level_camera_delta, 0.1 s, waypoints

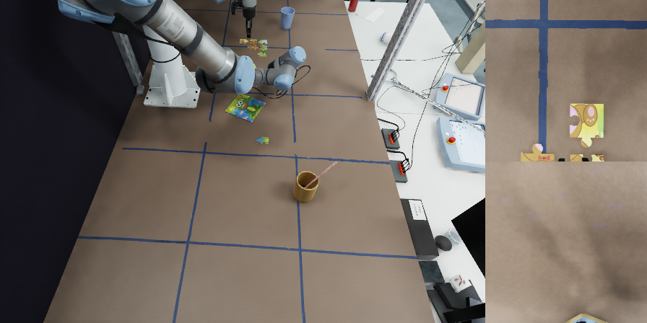R 91 985 1223, -50 75 43, -65 0 -76, 0. L 33 949 1567, 0 100 0, 6 0 100, 19. Camera 1004, 0 82 57, 100 0 0

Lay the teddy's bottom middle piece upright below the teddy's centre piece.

R500504496499501500501 L504509471500502500501
